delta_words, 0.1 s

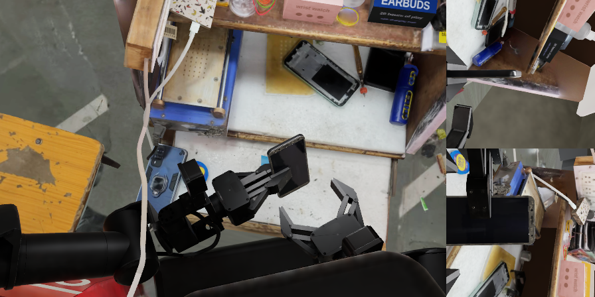R 145 688 82, -43 35 83, 89 -2 46, 98. L 105 691 117, 89 -1 46, 40 -49 -78, 8. Camera 864, 0 97 23, 100 0 0

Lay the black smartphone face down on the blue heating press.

R tipaway 0 L left 1 away 4 tipaway 25 tipleft 13 close 8
